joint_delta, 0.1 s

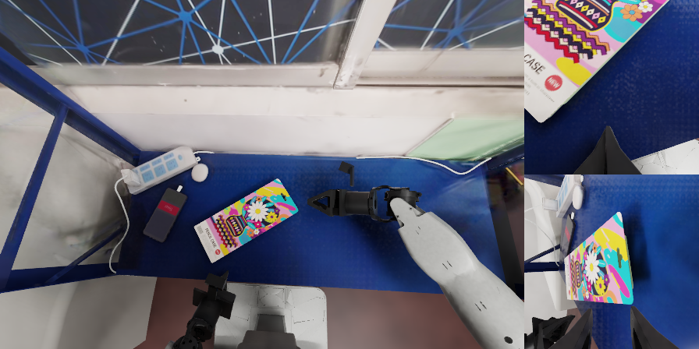R joints -9 -46 34 99 -98 -53 5, 472 -110 95, 10 86 -50, 18 -51 -84, 30. L joints -48 13 -13 -128 0 32 -2, 268 125 41, 70 -21 -68, -28 -96 0, 0. Camera 338 -4 776, 29 6 -96, 5 -100 -4

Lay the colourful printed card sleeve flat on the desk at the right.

R366466655416431489593499 L502499499500498493497500
